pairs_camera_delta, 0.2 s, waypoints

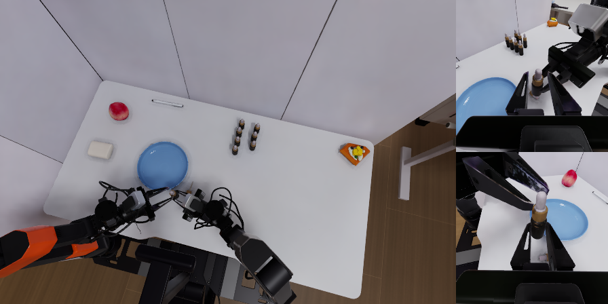R -175 147 893, -87 -36 33, 46 -85 27, 21. L -192 135 848, 86 -36 37, 47 83 -29, 31. Camera 1021, 0 -31 -95

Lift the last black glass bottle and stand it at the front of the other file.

R: position x=+0 y=+1 z=+4 rotation rx=+0.1 ry=-0.1 rz=+0.0 grip=-21 | L: position x=-6 y=+5 z=+4 rotation rx=-13.3 ry=-1.3 rz=-3.2 grip=+4
